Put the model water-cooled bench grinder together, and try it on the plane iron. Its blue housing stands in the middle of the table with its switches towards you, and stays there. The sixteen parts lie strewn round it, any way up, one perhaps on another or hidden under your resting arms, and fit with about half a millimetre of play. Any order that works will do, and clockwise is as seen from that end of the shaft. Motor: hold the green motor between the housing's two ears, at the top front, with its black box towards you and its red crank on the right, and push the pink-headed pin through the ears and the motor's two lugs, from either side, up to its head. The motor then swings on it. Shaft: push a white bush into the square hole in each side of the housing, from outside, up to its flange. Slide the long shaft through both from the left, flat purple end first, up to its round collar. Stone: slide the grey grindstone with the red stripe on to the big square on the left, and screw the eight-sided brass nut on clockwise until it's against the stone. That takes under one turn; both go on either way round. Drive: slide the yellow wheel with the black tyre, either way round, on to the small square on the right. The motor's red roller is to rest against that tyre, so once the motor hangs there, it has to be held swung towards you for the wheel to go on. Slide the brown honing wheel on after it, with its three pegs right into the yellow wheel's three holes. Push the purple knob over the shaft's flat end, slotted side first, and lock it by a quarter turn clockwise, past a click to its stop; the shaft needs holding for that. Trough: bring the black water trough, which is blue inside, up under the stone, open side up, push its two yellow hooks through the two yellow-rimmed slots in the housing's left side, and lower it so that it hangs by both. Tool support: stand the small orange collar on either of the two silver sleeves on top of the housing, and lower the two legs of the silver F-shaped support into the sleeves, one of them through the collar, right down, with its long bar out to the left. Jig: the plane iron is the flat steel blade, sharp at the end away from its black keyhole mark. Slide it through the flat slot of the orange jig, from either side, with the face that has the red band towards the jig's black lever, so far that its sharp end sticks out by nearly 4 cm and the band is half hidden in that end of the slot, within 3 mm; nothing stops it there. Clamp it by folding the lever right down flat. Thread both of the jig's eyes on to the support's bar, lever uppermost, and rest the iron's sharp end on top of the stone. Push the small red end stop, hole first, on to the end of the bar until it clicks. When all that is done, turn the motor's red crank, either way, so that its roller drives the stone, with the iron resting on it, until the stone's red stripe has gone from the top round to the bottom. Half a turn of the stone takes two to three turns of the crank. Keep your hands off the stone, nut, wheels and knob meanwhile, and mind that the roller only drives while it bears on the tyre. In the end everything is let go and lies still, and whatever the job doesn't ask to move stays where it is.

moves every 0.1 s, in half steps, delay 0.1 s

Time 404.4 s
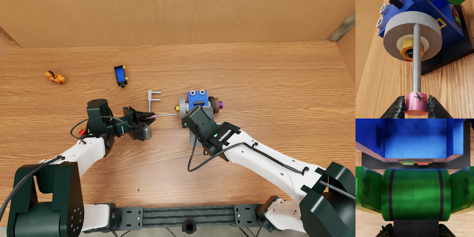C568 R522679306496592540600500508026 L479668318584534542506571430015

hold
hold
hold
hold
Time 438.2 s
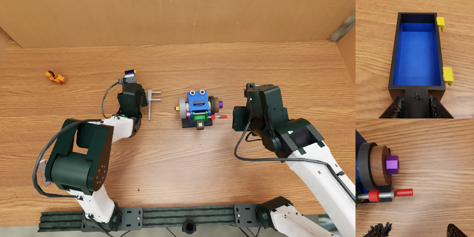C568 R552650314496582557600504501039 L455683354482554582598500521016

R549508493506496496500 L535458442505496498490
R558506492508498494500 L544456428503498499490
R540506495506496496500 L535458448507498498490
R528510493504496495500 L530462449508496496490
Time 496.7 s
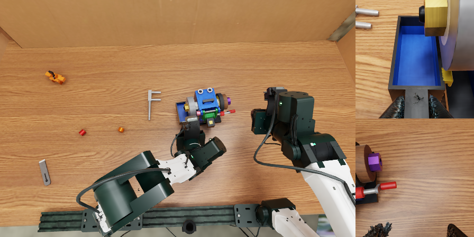C568 R565649313499577564600500502039 L507685316483545587598504517016

L559468512507508486490
L559468512507508486490
L559468512507508486490
L559468512507508486490
L559468512507508486490
L557468511507508486490
L557468511507508486490
L559468512507508486490
L557468511507508486490
L557468511507508486490
L557468511507508486490
L559468512507508486490
L557468511507508486490
L557468511507508486490
L500500500500500500490
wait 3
L508496501
L512496502503502499490
L516494503
L520492505503502497490
L523490506504502495490
L527488507504502495490
L527486507504504495490
L530484506504504495490
L530482506504502495490
L530480506504502495490
L530480506504504493490
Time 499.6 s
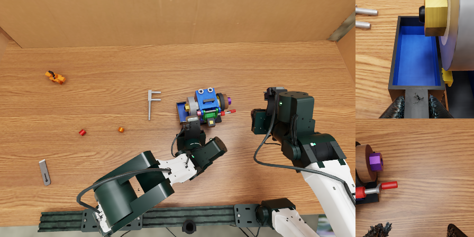C568 R565649313499577564600500502039 L507685316483546587598504517016

L529480508506504494490
L529482508506504494490
L529482508506504494490
L529482508506504494490
L529482508506504494490
L529482508506504494490
L530482506506504494490
L529482508506504494490
L529482508506504494490
L530482506506504494490
L530482506506504494490
L529482508506504494490
L532480507506504494490
L535478508506504494490
L539476509507504492490
L543474511507504492490
L545472511508504490490
L549470512510504491490
L551468511510504489490
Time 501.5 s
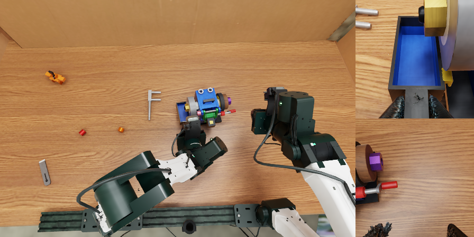C568 R565649313499577564600500502039 L507685316482546587598505517016

L555466513510506489490
L559466514510506489490
L561464514511506487490
L561462514511506487490
L559460514511506487490
L557460513511506487490
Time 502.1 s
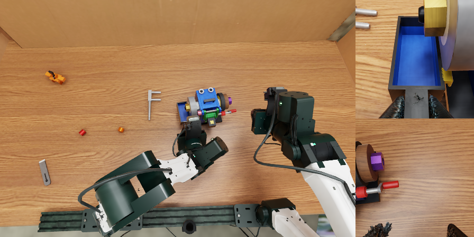C568 R565649313499577564600500502039 L508685316482546587598505517016

L557458513511506487490
L555456513511506487490
L555454513511506487490
L555454513511506487490
L555452513511506487490
L559454514511506487490
L561454514511506487490
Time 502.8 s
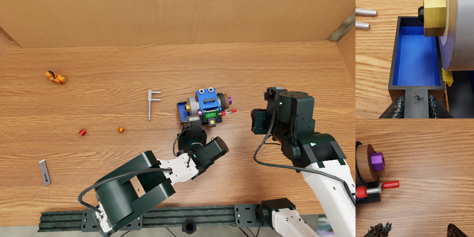C568 R565649313499577564600500502039 L508684316482546587598506517016

L564454516512506485490
L564456516512506485490
L564458516512506485490
L561458514512504485490
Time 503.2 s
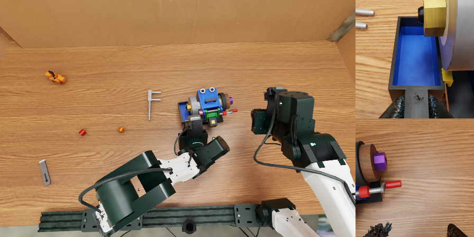C568 R565649313499577564600500502039 L509684316483547587598505517016

L557458513513504487490
L555458513513504487490
L553458512513504487490
L553458512513504487490
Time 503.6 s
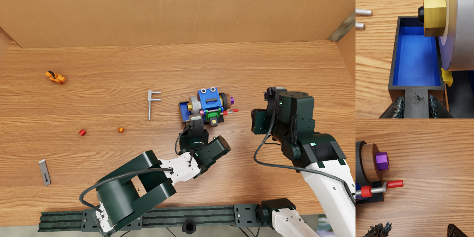C568 R565649313499577564600500502039 L510684317483547587598505516016

L555458513513504486490
L553458512513504487490
L553458512513504487490
L553458512513504487490
L553458512513504487490
L553458512513504486490
L553458512513504487490
L500500500500500500490
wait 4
L502496501
L506496502
L508496503
L508496503
L508496503
L508496503
L508496503
L508496503
L508496503
L508496503
L508496503
L508496503
L508496503
L508496503
L508496503
L508496503
L511494504508502496490
L514490507513502494490
L513486505510502495490
L515482505509504499490
L515482505507502498490
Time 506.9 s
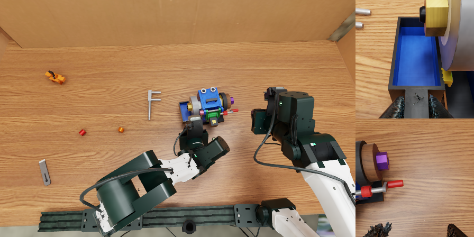C568 R565649313499577564600500502039 L510685317484546587599503517016

L515482505507502498490
L515482505507502498490
L516482503507502498490
L516482503507502498490
L515482505507502498490
L515482505507502498490
L515482505507502498490
L515482505507502498490
L516482503507502498490
L516482503507502498490
L515482505507502498490
L515482505507502498490
L518480504510504497490
L521476505514504496490
L521474505513504498490
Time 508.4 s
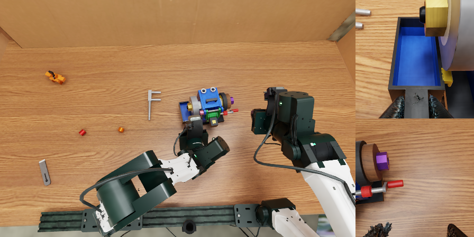C568 R565649313499577564600500502039 L510685317484546588599502516016

L520472505511502499490
L520470505511502499490
L520468505511502498490
L520468505511502498490
L520468505511502498490
L520468505511502498490
L520468505511502498490
L520468505511502498490
L520468505511502498490
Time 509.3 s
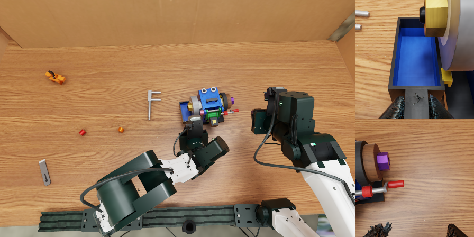C568 R565649313499577564600500502039 L510684317485545588599502516016

L520468505511502498490
L520468503511502498490
L520468503511502498490
L520468505511500498490
L520468505511500498490
L522468503512502496490
L521468505512502496490
L522466503512500496490
L522464503515500494490
L524462504515500494490
L524460504515500494490
L524458504515500494490
L526456505515500494490
L526456505515500494490
L526454505515500494490
L526454505515500494490
L526454505515500494490
L526456505515500494490
L526456505515500494490
L526454505515500494490
L526456505515500494490
L526456505515500494490
L526456505515500494490
L526456505515500494490
L526456505515500494490
L526456505515500494490
L500500500500500500490
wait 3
L504494501
L506492500504500499490
L508488501
L511486499506500500490
L515484501507500498490
L517482500507500498490
L516480501507500498490
L516478501507500498490
L516478501507500498490
L516476501507500498490
L516474501507500498490
L516472501507500498490
L516472501507500498490
L516470501507500498490
L518470502507500498490
L522472503508500496490
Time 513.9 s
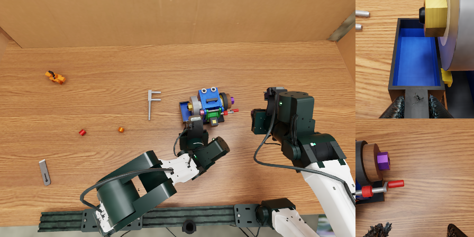C568 R565649313499577564600500502039 L510684317485545588599503516016

L524472504510500497490
L527474503510500497490
L527474503508500496490
L526472505510500497490
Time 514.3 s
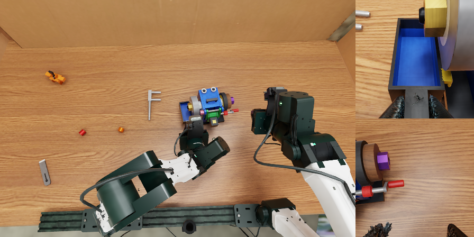C568 R565649313499577564600500502039 L510684317484545588599503516016

L526474505510500495490
L526474505510500495490
L526474505510500495490
L526474505510500495490
L526474505510500495490
L526474505510500495490
L526474505510500495490
L526474505510500495490
L526474505510500495490
L526474505510500495490
L526474505510500497490
L520478505508500496490
L513482506508498496490
L514482507507498498490
L511484506
L506488506504498499490
L502492505
L499496504502498501490
L501496503
L506496502502500501490
L506494502
L506496502
L506496502
L506496502
L506496502
L506494502
L506496502
L506496502
L506496502
L506496502
L506496502
L506496502
L506496502
L508492503505500498490
L511490504508502494490
L509486503508500496490
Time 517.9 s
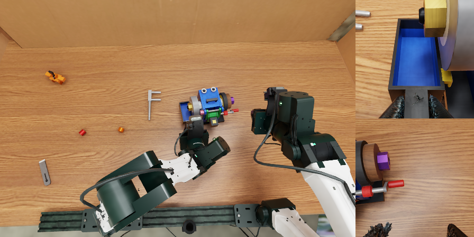C568 R565649313499577564600500502039 L510684317484545588599503516016

L509482503507500498490
L511482504507502498490
L511482504507500498490
L509482503507500498490
L511482504507500498490
L511482504507500498490
L511482504507500498490
L511482504507500498490
L511482504507500498490
L511482504507500498490
L511482504507500498490
L511482504507500498490
L511482504507500498490
L511482504507500498490
R499502502499502504500 L505486504
R499502504496504507500 L498490506504498499490
R495506509489508513500 L494496504
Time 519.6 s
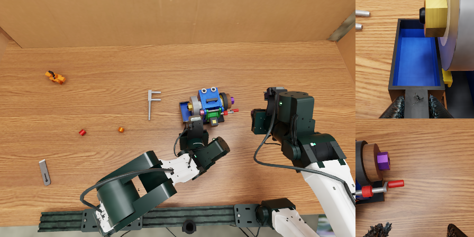C568 R565649313499577564600500502039 L510684317484545588599502516016

R491506514482510521500 L492500504502498501490
R488500521479516529500 L485502501
R485498526478520535500 L477502500
R482500528476522538500 L470504500
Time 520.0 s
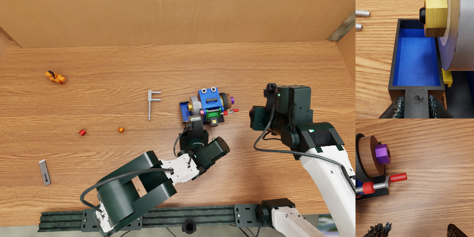C568 R565652314496584554600508496039 L510684317485545588599502516016

R482502528474524540500 L463504498
R481502525474526540500 L446508496500500506490
R480502527474526538500 L430512495499502508490
R482502528474528538500 L415514494500502513490
